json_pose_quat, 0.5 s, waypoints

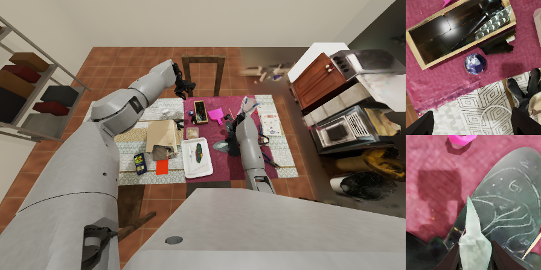R 557 -166 70, 13 12 -98, 72 -69 1, 26. L 748 192 239, -7 -25 -96, -96 30 -1, 65. Base. Head 0 68. Camera 163 62 904, 38 1 -93, 0 -100 0
{"right": {"position": [0.557, -0.166, 0.070], "rotation": [0.031, -0.917, -0.390, -0.083], "gripper": 0.026}, "left": {"position": [0.748, 0.192, 0.239], "rotation": [0.103, 0.588, -0.798, 0.083], "gripper": 0.065}, "base": [0.000, 0.000, 0.000], "head": [0.000, 1.183]}

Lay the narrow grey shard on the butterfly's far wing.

{"right": {"position": [0.564, -0.174, 0.056], "gripper": 0.019}, "left": {"position": [0.748, 0.192, 0.240], "rotation": [0.106, 0.593, -0.794, 0.084], "gripper": 0.066}}
